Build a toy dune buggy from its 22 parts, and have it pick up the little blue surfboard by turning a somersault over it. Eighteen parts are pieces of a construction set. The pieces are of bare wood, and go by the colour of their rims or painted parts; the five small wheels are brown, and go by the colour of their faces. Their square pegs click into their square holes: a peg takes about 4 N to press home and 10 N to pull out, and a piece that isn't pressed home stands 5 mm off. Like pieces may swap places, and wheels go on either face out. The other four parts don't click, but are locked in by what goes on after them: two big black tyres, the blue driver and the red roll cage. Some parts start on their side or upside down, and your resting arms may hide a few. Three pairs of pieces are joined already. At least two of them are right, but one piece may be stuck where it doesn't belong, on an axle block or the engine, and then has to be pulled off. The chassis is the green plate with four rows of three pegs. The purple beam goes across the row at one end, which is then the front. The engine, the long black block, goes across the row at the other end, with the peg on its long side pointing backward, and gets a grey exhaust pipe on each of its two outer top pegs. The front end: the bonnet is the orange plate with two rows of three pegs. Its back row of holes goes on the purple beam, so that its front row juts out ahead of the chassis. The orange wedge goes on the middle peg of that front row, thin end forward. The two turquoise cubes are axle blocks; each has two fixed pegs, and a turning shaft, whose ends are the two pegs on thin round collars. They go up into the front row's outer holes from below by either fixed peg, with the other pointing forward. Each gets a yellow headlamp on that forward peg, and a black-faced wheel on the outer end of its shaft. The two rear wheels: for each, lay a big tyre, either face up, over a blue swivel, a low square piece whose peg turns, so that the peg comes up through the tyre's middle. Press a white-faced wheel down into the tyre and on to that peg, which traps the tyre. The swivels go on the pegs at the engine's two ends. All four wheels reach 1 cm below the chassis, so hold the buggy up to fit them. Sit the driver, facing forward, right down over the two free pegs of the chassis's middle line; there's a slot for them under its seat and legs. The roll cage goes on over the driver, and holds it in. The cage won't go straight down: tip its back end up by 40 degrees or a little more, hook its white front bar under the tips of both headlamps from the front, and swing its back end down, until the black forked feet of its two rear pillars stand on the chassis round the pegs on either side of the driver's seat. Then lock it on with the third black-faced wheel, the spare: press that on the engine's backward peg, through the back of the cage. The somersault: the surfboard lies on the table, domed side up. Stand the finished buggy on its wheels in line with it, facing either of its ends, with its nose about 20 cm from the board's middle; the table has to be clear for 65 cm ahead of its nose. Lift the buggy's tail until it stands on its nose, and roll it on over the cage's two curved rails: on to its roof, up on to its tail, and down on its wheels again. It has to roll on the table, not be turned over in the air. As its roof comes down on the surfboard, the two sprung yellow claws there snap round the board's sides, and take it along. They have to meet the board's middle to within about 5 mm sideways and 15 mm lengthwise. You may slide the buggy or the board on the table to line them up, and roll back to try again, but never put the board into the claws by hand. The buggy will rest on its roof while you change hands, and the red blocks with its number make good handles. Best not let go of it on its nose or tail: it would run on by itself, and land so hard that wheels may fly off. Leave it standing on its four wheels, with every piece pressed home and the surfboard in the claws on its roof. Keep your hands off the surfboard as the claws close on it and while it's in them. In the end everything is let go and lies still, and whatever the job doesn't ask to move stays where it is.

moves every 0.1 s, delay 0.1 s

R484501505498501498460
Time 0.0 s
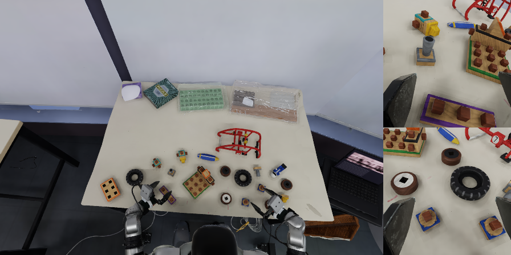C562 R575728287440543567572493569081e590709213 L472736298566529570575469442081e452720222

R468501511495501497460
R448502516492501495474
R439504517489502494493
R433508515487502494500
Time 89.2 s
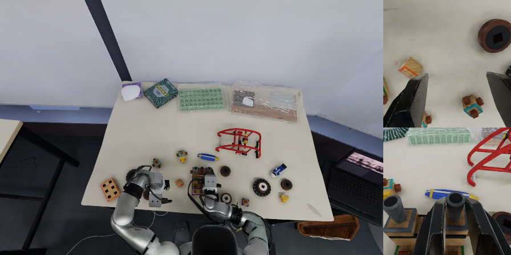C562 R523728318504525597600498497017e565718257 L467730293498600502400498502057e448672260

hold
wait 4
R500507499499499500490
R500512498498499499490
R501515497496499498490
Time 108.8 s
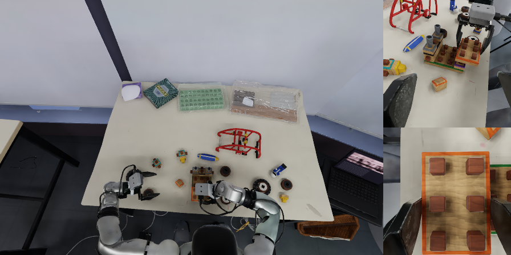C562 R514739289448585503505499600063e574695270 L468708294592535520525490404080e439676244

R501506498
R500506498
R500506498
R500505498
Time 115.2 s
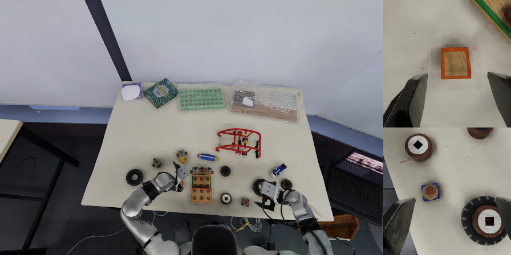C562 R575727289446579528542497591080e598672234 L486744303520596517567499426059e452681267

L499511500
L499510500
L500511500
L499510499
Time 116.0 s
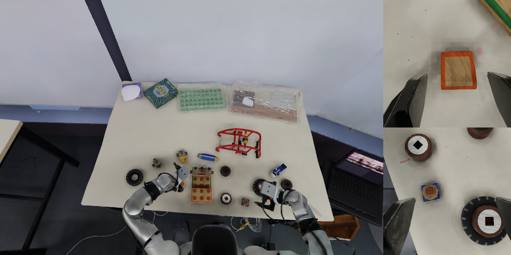C562 R575727289446579528542497591080e598672234 L486749303520596518567499426059e453684267

L499503498
L498503498
L499502498
hold
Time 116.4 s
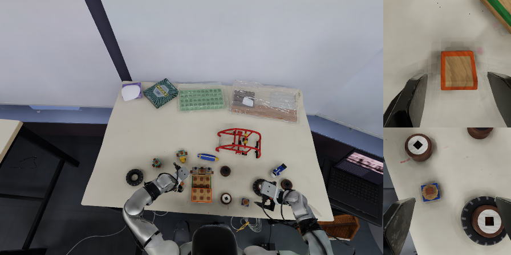C562 R575727289446579528542497591080e598672234 L486749303520596517567499426059e453684267

hold
hold
hold
hold
L500500500500500501460
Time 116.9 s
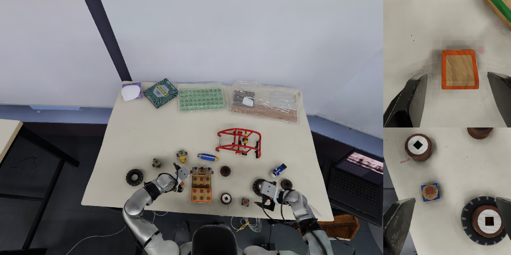C562 R575727289446579528542497591080e598672234 L485749303520596517568500426059e453684267

L500500500500500501460
L500500500500500501473
L501500500500500500488
L501500500500500500488
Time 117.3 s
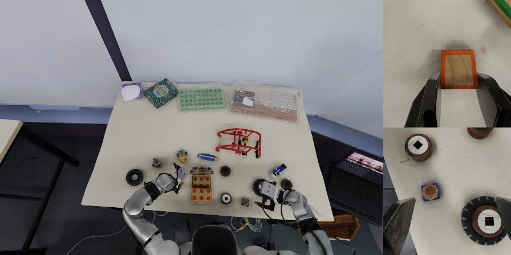C562 R575727289446579528542497591080e598672234 L485749303519596518568500427030e453684267

L501500500500500500488
L500484500500503500490
L501469500500506500490
L503466498499519500490
L505473495498530500490
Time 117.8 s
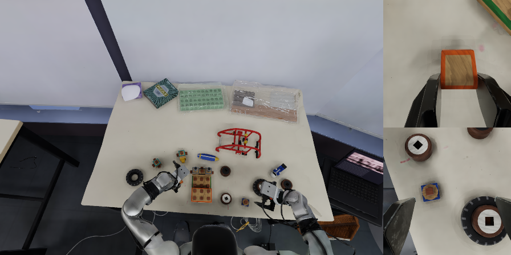C562 R575727289446579528542497591080e598672234 L486741304521596517562501421030e452680267

L504479494499536501490
L507481493500538501490
L511482492500539501490
L512482492499540501490
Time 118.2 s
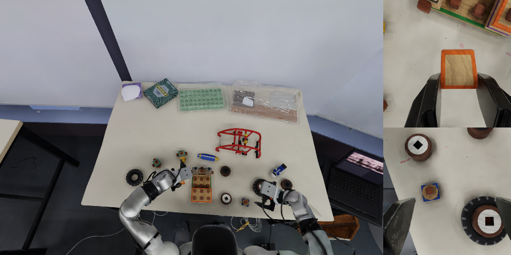C562 R575727289446579528542497591080e598672234 L489734302526596507523501403030e453674266

L513485491499540501490
L513487491499540501490
L516492490500539502490
L518495490500539502490e508506509
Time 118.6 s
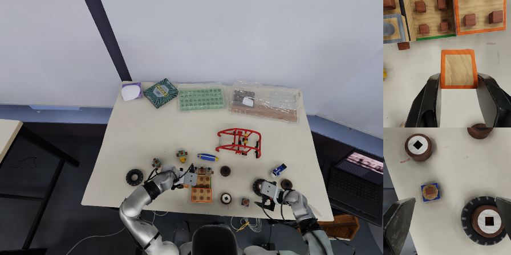C562 R575727289446579528542497591080e598672234 L494729299526596496482501402030e454672267

L519497489500540501490e510508511
L520496491501540500490
L520496491501540501490
L519498490500539501490
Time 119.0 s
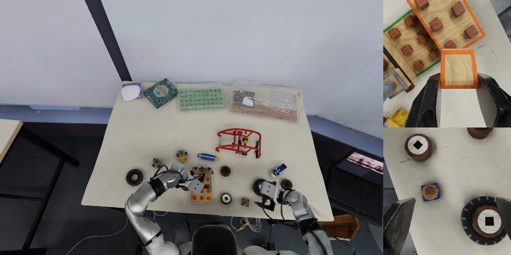C562 R575727289446579528542497591080e598672234 L502729294520597484435501424030e459674271

L518498490500538501490
L517498490500538501490
L517499490501539501490
L517499491501539501490
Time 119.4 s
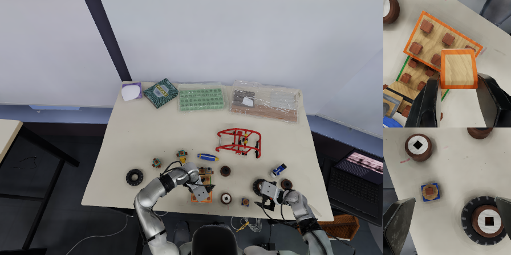C562 R575727289446579528542497591080e598672234 L509729291512597477410501456030e466676275

L513500493501533501490e525498509
L509501496500528502490e523496507
L503504497500519502490
L503506497499513501490
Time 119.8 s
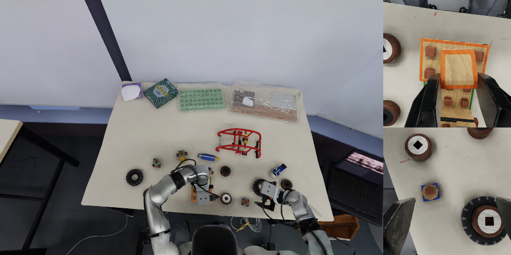C562 R575727289446579528542497591080e598672234 L514729288502597476400500494030e474676278

L499506500500506501490
L498509501500503501490e507496501
L497506501e504494500
L498503500
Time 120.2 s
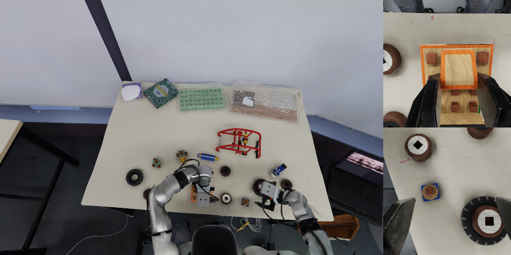C562 R575727289446579528542497591080e598672234 L514732288499597476400499503030e477676278

hold
hold
hold
hold
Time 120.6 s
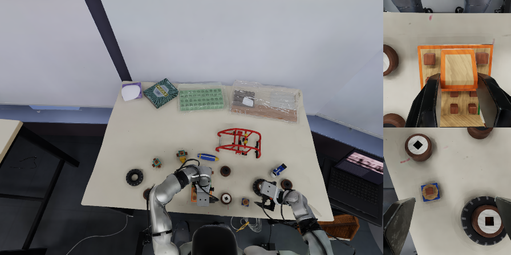C562 R575727289446579528542497591080e598672234 L514732287499597475400499502030e477676278

L499502500499500499490
L499505499497500499490
L499505499497500499490
L499504499
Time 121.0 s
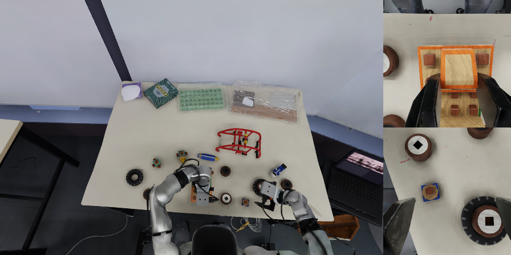C562 R575727289446579528542497591080e598672234 L514733287500596473400501502030e478676278

L498503499e503495500
L498503499e503494500
L499503499
L499502499
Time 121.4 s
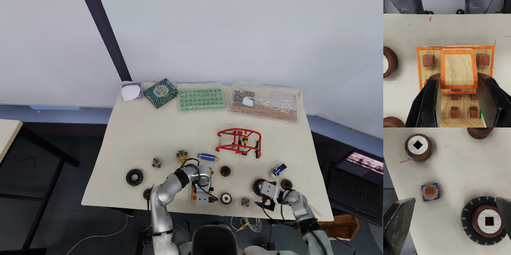C562 R575727289446579528542497591080e598672234 L514734287500596473400500503030e479675278

hold
hold
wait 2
L499501500499500499490
L500502500
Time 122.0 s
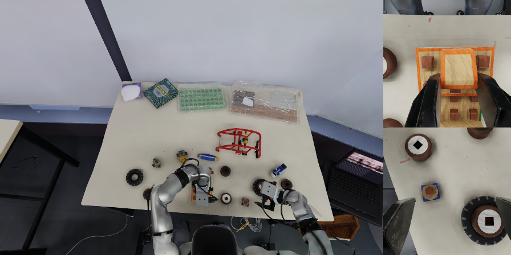C562 R575727289446579528542497591080e598672234 L514734287500596472400500503030e479676278

L500502501
L500503500
L500504499
L500505499e504497500
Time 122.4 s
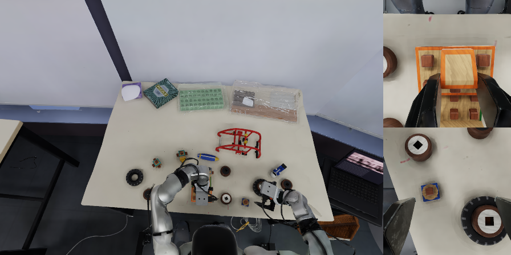C562 R575727289446579528542497591080e598672234 L514735287501596472400502502030e479676279

L499506499e505497500
L499506500
L499505500
L499503500
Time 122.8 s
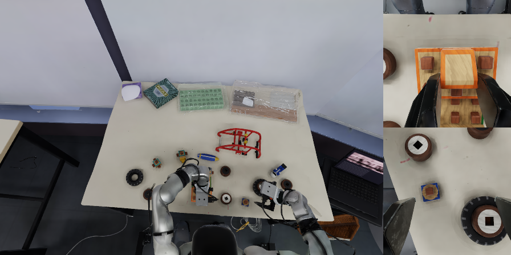C562 R575727289446579528542497591080e598672234 L514736287501596472400502503030e480675279

L499502500
L499502500
L499502500
L499502500
L499502500
L499502500
hold
L499504500
L500507500
L500507500
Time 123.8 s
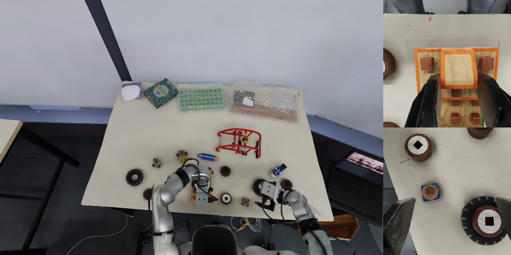C562 R575727289446579528542497591080e598672234 L514737287501596471400502502030e480676279

L499506500500500501490
L499505499
L498505499500499502490
L497506499
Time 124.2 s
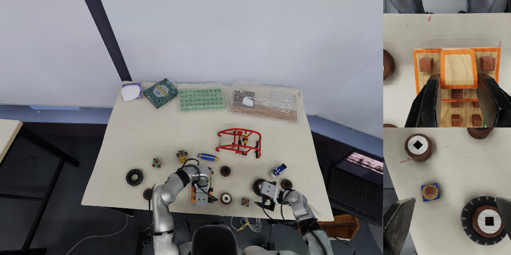C562 R575727289446579528542497591080e598672234 L514737287501596471400502503030e480676279

L497506499
L498506499
L499504499
L501502500499499500490
L501502500
L501502500
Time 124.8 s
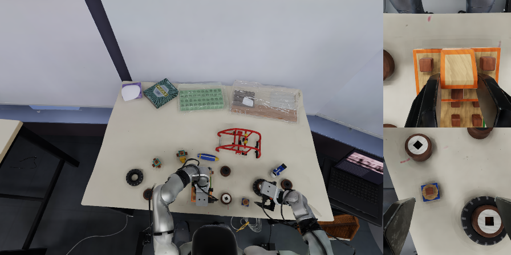C562 R575727289446579528542497591080e598672234 L514737287500596471400501503030e480676279

L500503500
L500503500
L500503499
L500503499
L500503499
L500503499
L500503499
L500503499
L500503499
L500503499
L500502499
L499502500
L498502500499499501490
L497503500502499502490
L496503499504499502490
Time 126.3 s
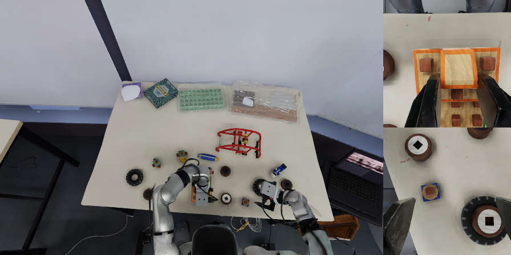C562 R575727289446579528542497591080e598672234 L514737287501596471400502503030e480676279

L497503499504499502490
L497503499
L497503500498500499490
L496504501496500497490
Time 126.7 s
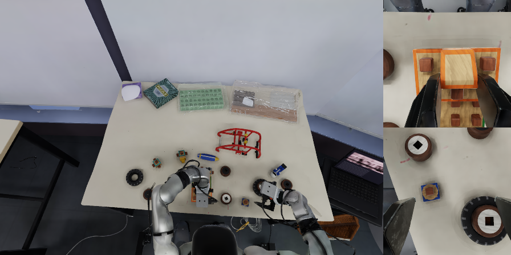C562 R575727289446579528542497591080e598672234 L514737287501597474400501503030e480675279

L497504501494500499490
L497504500493499504490
L497504500495499505490
L496505500497498503490
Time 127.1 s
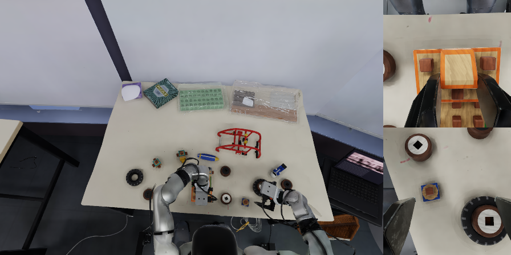C562 R575727289446579528542497591080e598672234 L514737287501595469400502504030e481677279

L496504499501498504490
L497504499503498506490
L496504499505498504490
L496504499506499500490
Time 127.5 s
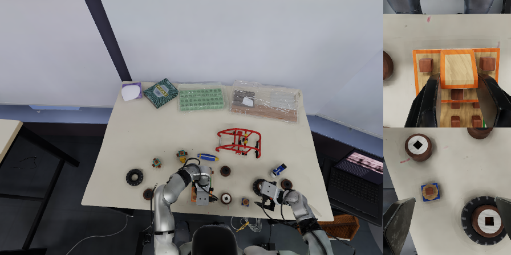C562 R575727289446579528542497591080e598672234 L514737287498596471400499503030e481677279

L495505499502499499490
L495505500498500501490
L496505501497500502490
L496505500498499502490
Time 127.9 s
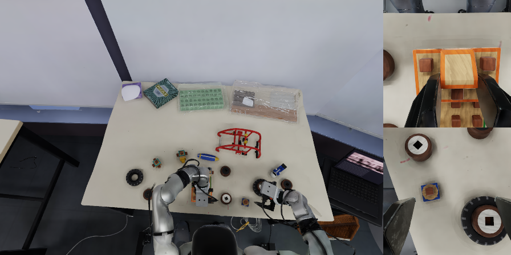C562 R575727289446579528542497591080e598672234 L514738287501596472400502503030e480675279

L498502499
L500500499499499500490
hold
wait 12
R505501500506498494477 L498501500499499500521
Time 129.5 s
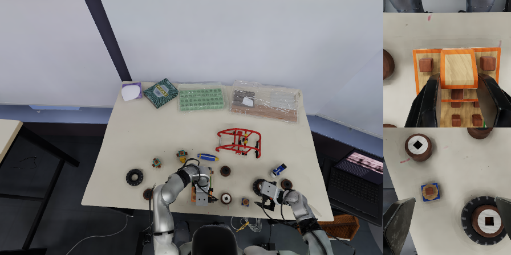C562 R575727289446579528542497591080e598671233 L514738287500596472400501503030e481676279

R510501501512496488477 L498501500499499500521
R514502501519493481488 L498482502499497500515
R515503501523492478500 L498462505500496499500
R516503501525491476500 L479462504499484495500
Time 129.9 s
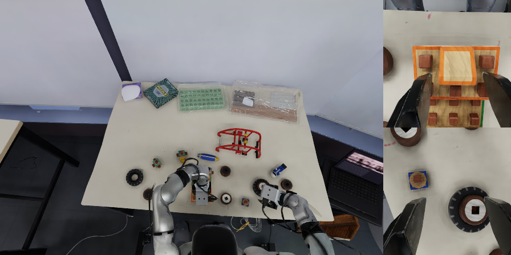C562 R581727289461583541535472589058e596666231 L513733289502596472400501499050e476674277

R516503501525490476500 L460474500497473491500
R516504500523488477500 L441488497496466490500
R517504498521486477500 L440495495496467489500
R517505498517481478500 L438498495497467490500
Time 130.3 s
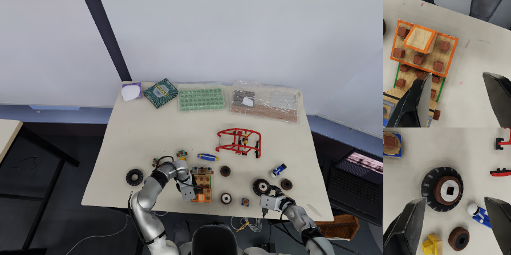C562 R587727290478578559514443581058e594661229 L497726291520594473407510465050e462669271

R518505497513476478500 L437499496497467489500
R520505498511474478500 L446498497497472490500
R522506497511474478500 L455497499498477492500
R521507496508473479500 L467497499499484494500
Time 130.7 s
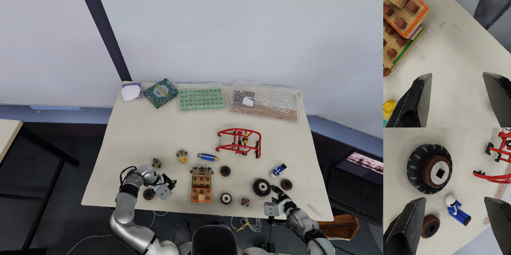C562 R592727291480572567476430567058e594662229 L475726291540590482429518431050e448671259

R521507495505472480500 L474498500499487496500
R522507495498470481500 L486498500500494497500
R522505496493469482500 L494498500
R523505495490470481500
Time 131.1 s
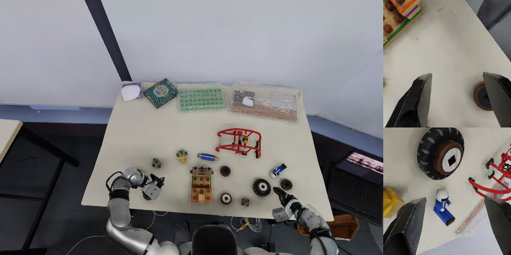C562 R599729291471574560437438546058e597668232 L467725291546588488440521422050e445673256

R526506493488471481500
R528507491484476479500
R531509488478481477500
R532511485473487475500
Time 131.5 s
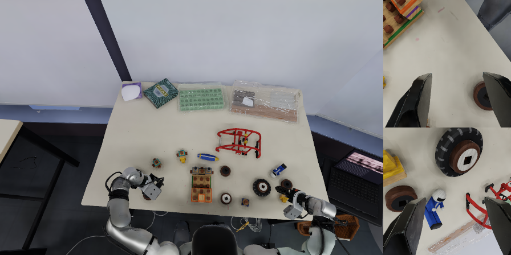C562 R604728293470586541413458525058e597676241 L467725291546588488440521422050e445673256

R532515483469491473500
R528516481471495475500
R525517480474496478500
R520519482481498485500
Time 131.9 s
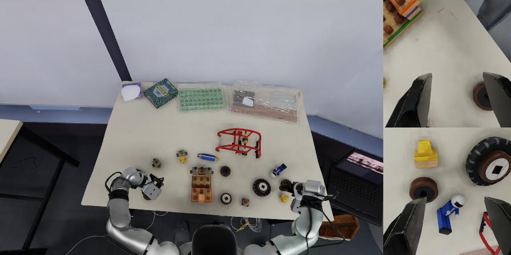C562 R610730291490599512403487523058e592675254 L467725291546588488440520422050e445673256

R515516489488498489500
R511509492494500493500
R507504496497500496500
R504501497498500498500
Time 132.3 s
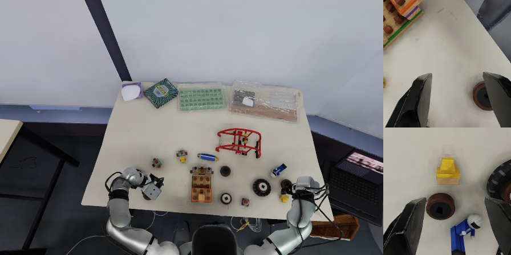C562 R613734289497600504403496522058e590676258 L467725291546588488440520422050e445673256

R503501498
R503501498498499498500
R503501498498499497500
R503500498
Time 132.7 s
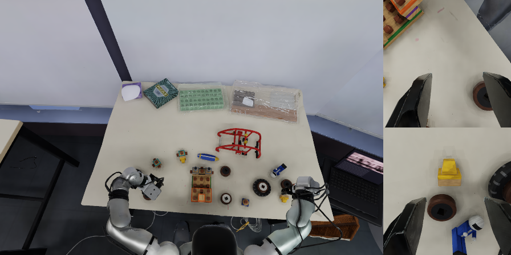C562 R613734288498600503403497522058e589676258 L467725291546588488440520422050e445673256

hold
hold
hold
R501508500499501500500
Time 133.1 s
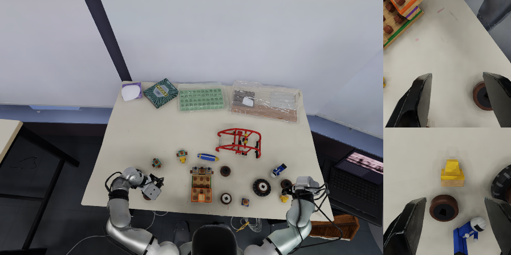C562 R614734288499600502402499522058e589677259 L467725291546588488440520422050e445673256

R501517500498501500500
R501521500
R501518500499501500500
R500515501
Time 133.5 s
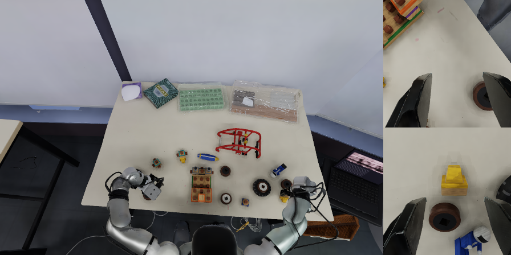C562 R614740287500600498403500522058e588680261 L467725291546588488440520422050e445673256

R499509502
R501507500
R501507500
R501509500e494506506
